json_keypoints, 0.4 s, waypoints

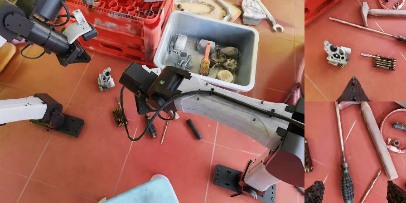R 139 16 141, 31 17 -93, 49 -87 1, 67. L 174 244 229, 29 -39 -87, -63 -76 14, 0. Camera -113 -59 728, 39 12 -91, 31 -95 1
{"right": {"points": [101.8, -4.8, 252.9, 118.1, 53.6, 140.5, 160.9, -22.3, 141.1]}, "left": {"points": [140.0, 291.5, 334.3, 168.1, 236.8, 230.8, 180.7, 252.1, 228.0]}}

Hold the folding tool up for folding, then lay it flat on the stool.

{"right": {"points": [27.9, 72.2, 214.2, 39.4, 135.9, 103.9, 94.4, 66.7, 105.1]}, "left": {"points": [140.1, 291.5, 334.4, 168.3, 236.8, 230.9, 180.9, 252.1, 228.2]}}
